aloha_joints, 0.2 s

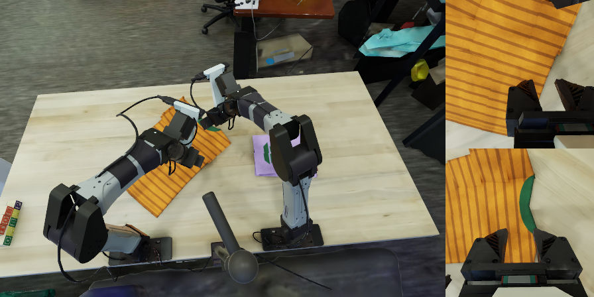R joints 22 113 89 -37 -16 -8, 437 -12 76, 32 43 -84, 60 -78 -17, 47. L joints -34 83 61 -47 -4 -3, 282 74 97, 34 -14 -93, -49 -87 -4, 39. Camera -112 -20 851, 48 -3 -87, -8 -100 -1
[-0.599, 1.455, 1.073, -0.828, -0.072, -0.059, 0.42, 0.388, 1.976, 1.553, -0.644, -0.278, -0.147, 0.51]

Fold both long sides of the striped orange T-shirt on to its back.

[-0.585, 1.400, 1.014, -0.869, 0.003, 0.069, 0.42, 0.450, 2.102, 1.739, -0.628, -0.211, -0.163, 0.52]
